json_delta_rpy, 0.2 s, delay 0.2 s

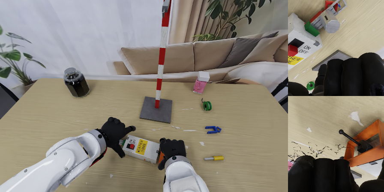R 349 -113 45, 9 25 -96, -95 31 -1, 77, tips -21 -91 213, -3 -195 208, -4 -128 129, 4 -129 100, 23 -132 101. L 408 93 85, -4 -17 -98, 94 -34 2, 89, tips -59 97 197, -42 219 195, -21 139 96, -6 135 87, 10 128 81. Camera 161 -12 621, 68 1 -74, 0 -100 -1

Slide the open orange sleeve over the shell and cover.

{"right": {"grip": 0.35}, "left": {"position": {"x": 0.9, "y": 0.9, "z": -15.5}, "rotation": {"roll": 1.7, "pitch": -0.4, "yaw": 0.4}, "grip": 0.93}}
